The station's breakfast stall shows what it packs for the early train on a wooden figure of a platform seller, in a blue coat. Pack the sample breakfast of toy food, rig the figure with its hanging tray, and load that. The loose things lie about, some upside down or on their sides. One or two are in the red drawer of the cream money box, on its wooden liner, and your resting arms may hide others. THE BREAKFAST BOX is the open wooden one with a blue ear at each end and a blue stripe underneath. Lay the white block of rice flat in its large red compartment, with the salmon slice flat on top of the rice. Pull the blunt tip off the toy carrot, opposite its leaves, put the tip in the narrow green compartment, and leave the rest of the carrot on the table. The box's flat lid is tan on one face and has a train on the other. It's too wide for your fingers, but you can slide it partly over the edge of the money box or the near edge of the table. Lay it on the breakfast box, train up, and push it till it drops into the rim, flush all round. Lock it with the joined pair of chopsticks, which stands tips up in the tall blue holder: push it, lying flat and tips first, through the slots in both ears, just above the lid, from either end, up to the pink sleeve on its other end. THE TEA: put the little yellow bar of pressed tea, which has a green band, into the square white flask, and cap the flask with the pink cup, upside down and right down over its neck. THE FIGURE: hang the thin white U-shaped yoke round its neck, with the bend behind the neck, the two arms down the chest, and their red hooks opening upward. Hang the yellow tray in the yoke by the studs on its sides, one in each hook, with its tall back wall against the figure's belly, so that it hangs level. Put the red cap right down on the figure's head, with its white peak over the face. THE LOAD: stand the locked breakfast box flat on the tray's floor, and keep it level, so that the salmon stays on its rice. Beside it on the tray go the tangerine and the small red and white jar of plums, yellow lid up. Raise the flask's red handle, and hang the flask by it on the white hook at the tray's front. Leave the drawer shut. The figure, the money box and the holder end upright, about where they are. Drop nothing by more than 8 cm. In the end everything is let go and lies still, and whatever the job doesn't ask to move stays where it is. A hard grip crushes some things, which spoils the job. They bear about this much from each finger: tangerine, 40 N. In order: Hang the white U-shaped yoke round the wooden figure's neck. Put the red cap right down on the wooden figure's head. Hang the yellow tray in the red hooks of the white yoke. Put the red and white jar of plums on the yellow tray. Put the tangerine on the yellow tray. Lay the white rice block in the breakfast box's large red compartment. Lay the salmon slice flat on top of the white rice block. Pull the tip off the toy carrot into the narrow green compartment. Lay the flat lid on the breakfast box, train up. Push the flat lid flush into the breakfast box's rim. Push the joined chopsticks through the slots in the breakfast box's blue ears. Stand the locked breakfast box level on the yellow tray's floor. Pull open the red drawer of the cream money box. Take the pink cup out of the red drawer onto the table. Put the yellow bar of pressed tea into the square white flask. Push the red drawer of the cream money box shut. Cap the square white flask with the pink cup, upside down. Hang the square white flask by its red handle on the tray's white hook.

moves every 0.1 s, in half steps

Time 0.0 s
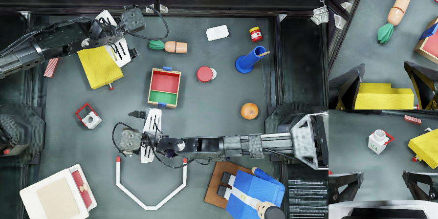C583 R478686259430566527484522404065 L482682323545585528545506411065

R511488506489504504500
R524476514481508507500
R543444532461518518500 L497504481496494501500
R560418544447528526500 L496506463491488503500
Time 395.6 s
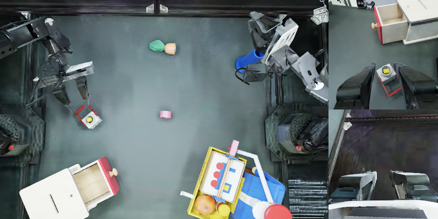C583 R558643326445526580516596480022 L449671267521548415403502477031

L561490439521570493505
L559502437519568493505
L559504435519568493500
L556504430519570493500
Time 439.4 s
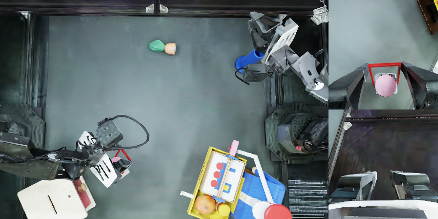C583 R558643326445526580516596480022 L481676237560580505557461428052

L554488470506544464490
L554492470508542463490
L556494471510540461490
L556494471512538462490
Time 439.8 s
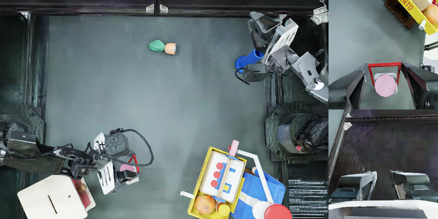C583 R558643326445526580516596480022 L489676230575566490526456414052

L554494470515538460490
L553492472519534459490
L555490473517528456490
L555490473513522456490
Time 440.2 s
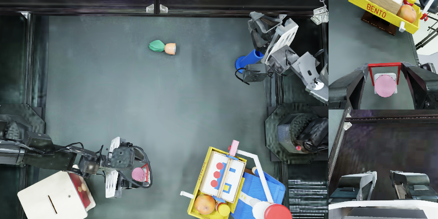C583 R558643326445526580516596480022 L498676225584549478496465406052

L554488468516522454490
L552486466520522453490
L551488464522520451490
L551484462520518451490
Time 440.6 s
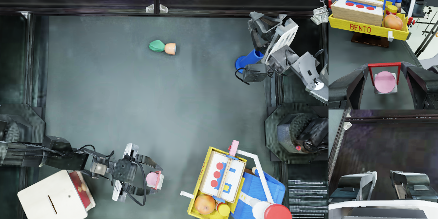C583 R558643326445526580516596480022 L504677220590533472477480405052

L553478462521514449490
L545474471515510458490
L534474477509506467490
L522476489504502478490
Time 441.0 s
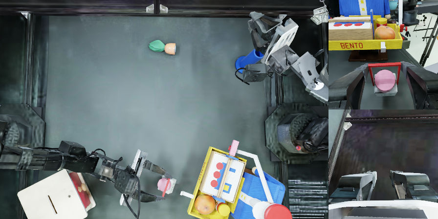C583 R558643326445526580516596480022 L511677215593516467467497406052

L517476495500500486490
L512476498500500490490
L511476498499500492490
L510478500497500493490
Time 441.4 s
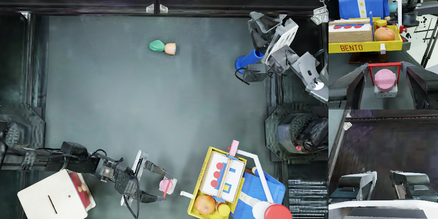C583 R558643326445526580516596480022 L511677214594513467467499406052

L511478498497500493490
L511478498497500493490
L511478498497500493490
L510480500499500494490
L510476500497500493490
L509478497497500493490
L511478498497500493490
L511478498497500493490
L509480497499500494490
L511476498497500493490
L511478498497500493490
L509476497497500493490
L511480498497500493490
L511478498497500493490
L511478498497500493490
L510476500497500493490
L509476497497500493490
L511476498497500493490
L510478500499500494490
L510478500497498493490
L512476498499500496490
L515478496
L523478494500500500490
L528476492502500502490
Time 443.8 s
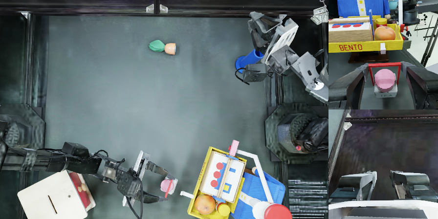C583 R558643326445526580516596480022 L513678214593516467467500406052

L526476492
L524474492500500502490
L526474492500500502490
L526472492500500502490
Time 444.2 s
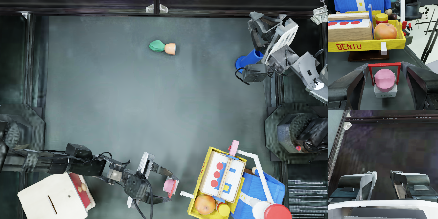C583 R558643326445526580516596480022 L516679213592523468467500406052

L521470493
L517468493
L519468495497500495490
L517470495
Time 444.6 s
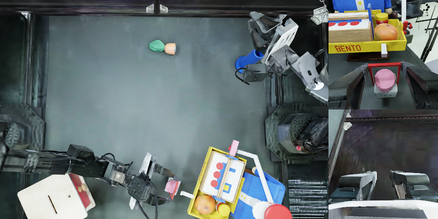C583 R558643326445526580516596480022 L517679213591525468467500406052

L513470496
L511470496497500493490
L511470496497500493490
L513468496497500493490
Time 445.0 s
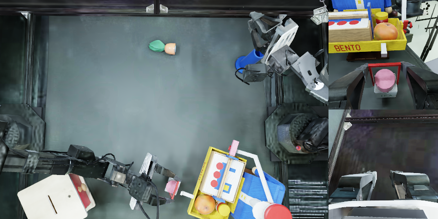C583 R558643326445526580516596480022 L517680213591526468467500406052

L512468498497500493490
L511468498497500491490
L511466496495500491490
L512466498495500491490
L511468498497500491490
L511468498497500491490
L512468498495500491490
L511468498495500491490
